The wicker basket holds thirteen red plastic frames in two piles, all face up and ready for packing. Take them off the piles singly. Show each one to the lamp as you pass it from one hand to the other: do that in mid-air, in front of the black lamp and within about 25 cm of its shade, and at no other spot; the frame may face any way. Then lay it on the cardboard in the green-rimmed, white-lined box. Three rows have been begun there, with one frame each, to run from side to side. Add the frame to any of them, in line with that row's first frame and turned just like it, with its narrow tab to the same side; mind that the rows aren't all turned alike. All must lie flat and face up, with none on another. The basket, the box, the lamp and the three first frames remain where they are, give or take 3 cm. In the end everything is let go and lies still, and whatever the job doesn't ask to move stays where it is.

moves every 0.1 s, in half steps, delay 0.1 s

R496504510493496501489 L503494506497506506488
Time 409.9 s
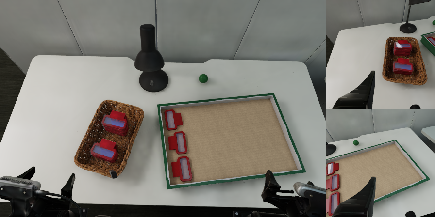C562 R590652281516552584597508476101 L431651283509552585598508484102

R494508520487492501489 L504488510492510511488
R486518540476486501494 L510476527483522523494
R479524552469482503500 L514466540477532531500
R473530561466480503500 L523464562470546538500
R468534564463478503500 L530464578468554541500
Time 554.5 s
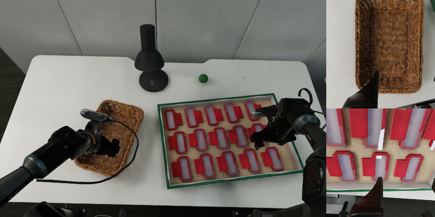C562 R596689315510599491598491515080 L454679313508595531596500473089

R378446452555504510500
R392460444551506517500
R405470442548506523500
R432482455535504521500
R452490466525504520500
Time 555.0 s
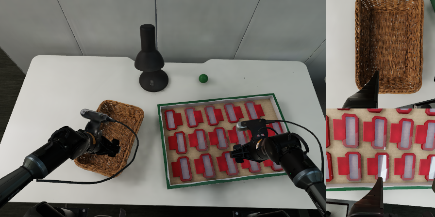C562 R575680304502597525599495511080 L454679313508595531596500473089

R473496482516502513500
R486498492509502508500
R492500497
R494500500
R496500499
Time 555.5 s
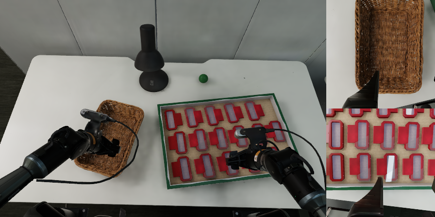C562 R573680302498595531599499510080 L454679313508595531596500473089

R496502499
R496502499
hold
hold
hold
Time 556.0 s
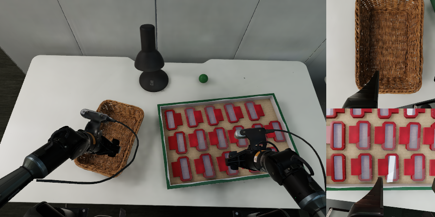C562 R572680302497595532600500510080 L454679313508595531596500473089

hold
R514504506496500496460
R525510511491500492460
R558522521483500486460
R583530530476498482460
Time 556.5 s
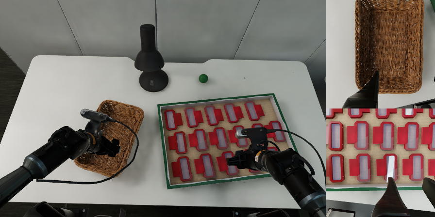C562 R574680303499595530600498509042 L454679313508595531596500473089

R617542527466498483465
R637552521460496486482
R648560501459494493500
R648564484460494500500
R631560470466494509500
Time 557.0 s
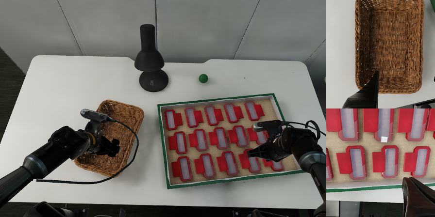C562 R599691306508600505599492510000 L454679313508595531596500473089

R614556464472494511500
R583542467480494511500
R558530473487496510500
R532516484493496507500
R516508493
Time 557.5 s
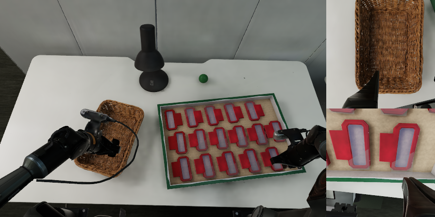C562 R618701299501599489599501513000 L454679313508595531596500473089

R507502499
R506502500
R506502500
R504502499
R504500499
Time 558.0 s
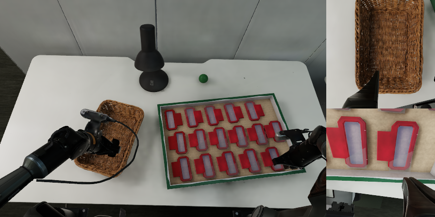C562 R619701299500599489599501514000 L454679313508595531596500473089

hold
hold
hold
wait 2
R497518497
R497536497
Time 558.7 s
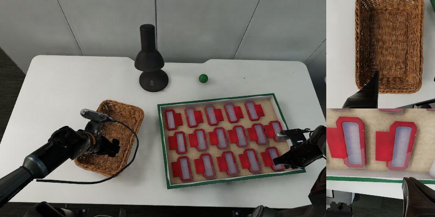C562 R619701300500599489599501514000 L454679313508595531596500473089

R496550499
R494558497
R496548499
R496538499
R497522500
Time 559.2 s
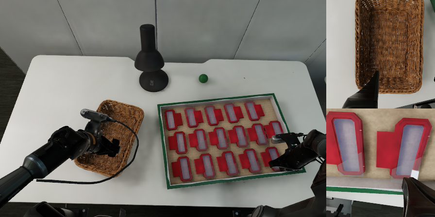C562 R618710299499599488599503514000 L454679313508595531596500473089

R499512499
R497506497
R497504497
R497486497500502497500
R499468499
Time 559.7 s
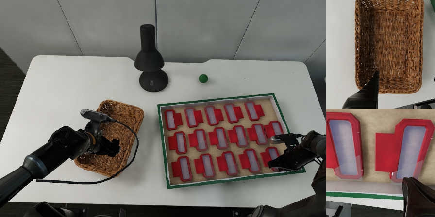C562 R618711299499599489599503513000 L454679313508595531596500473089

R487436504501500496500
R479410510504500496500
R442406527513500490500
R408414538521500487500
R378426537528502489540
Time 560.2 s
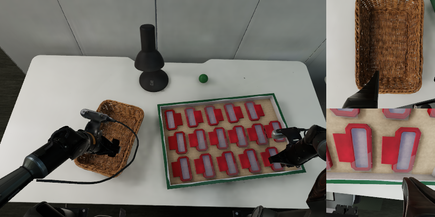C562 R613698302503600493599498513000 L454679313508595531596500473089

R366436524533502493540
R364442506534504500540
R366446493537504506540
R378452480535504513540
R390458472533504515532
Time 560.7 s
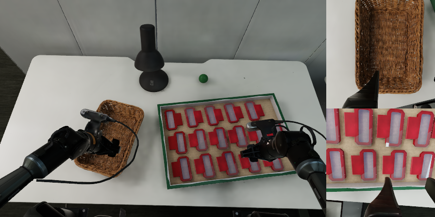C562 R586685307505598517599493512066 L454679313508595531596500473089

R419470473524502516516
R443478477518502513505
R473488487510502507500
R489494494506502503500
R497496500
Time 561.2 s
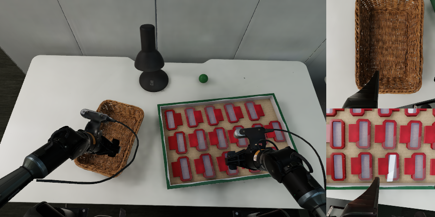C562 R572680302497596529600500510089 L454679313508595531596500473089

hold
hold
hold
hold
hold
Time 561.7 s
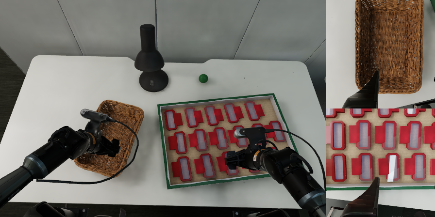C562 R572680302497595530600500509089 L454679313508595531596500473089

hold
hold
hold
hold
hold
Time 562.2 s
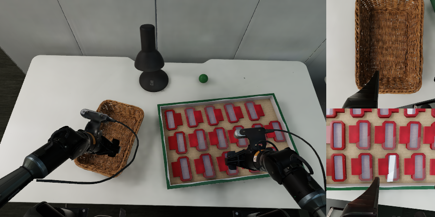C562 R572680302497595531600500509089 L454679313508595531596500473089

hold
hold
hold
hold
hold
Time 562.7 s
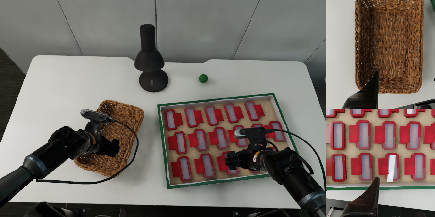C562 R572680302497595531600500509089 L454679313508595531596500473089

done
